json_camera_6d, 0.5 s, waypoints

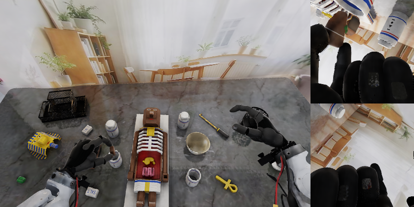R 253 59 590, -97 -21 10, -21 65 -73, 58, tips -35 -112 221, -17 -182 209, -6 -114 116, 1 -118 100, 4 -112 83. L -161 165 648, 91 6 40, -19 -81 55, 24, tips -12 150 195, -4 173 186, -14 134 98, -5 130 90, 3 129 80. Camera 714, 0 -66 -75
{"right": {"position": [0.253, 0.059, 0.590], "rotation": [-0.094, 0.734, 0.673, -0.213, 0.646, -0.734], "gripper": 0.058, "thumb": [-0.035, -0.112, 0.221], "index": [-0.017, -0.182, 0.209], "middle": [-0.006, -0.114, 0.116], "ring": [0.001, -0.118, 0.100], "little": [0.004, -0.112, 0.083]}, "left": {"position": [-0.161, 0.165, 0.648], "rotation": [-0.357, 0.581, 0.731, -0.192, -0.812, 0.551], "gripper": 0.024, "thumb": [-0.012, 0.150, 0.195], "index": [-0.004, 0.173, 0.186], "middle": [-0.014, 0.134, 0.098], "ring": [-0.005, 0.130, 0.090], "little": [0.003, 0.129, 0.080]}}

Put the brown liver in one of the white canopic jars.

{"right": {"position": [0.253, 0.059, 0.591], "rotation": [-0.096, 0.733, 0.673, -0.214, 0.645, -0.733], "gripper": 0.060, "thumb": [-0.034, -0.112, 0.221], "index": [-0.017, -0.182, 0.209], "middle": [-0.006, -0.114, 0.116], "ring": [0.001, -0.118, 0.100], "little": [0.004, -0.112, 0.083]}, "left": {"position": [-0.161, 0.177, 0.667], "rotation": [-0.365, 0.618, 0.697, -0.205, -0.783, 0.587], "gripper": 0.005, "thumb": [-0.012, 0.150, 0.195], "index": [-0.004, 0.174, 0.186], "middle": [-0.013, 0.134, 0.098], "ring": [-0.005, 0.130, 0.090], "little": [0.003, 0.129, 0.080]}}
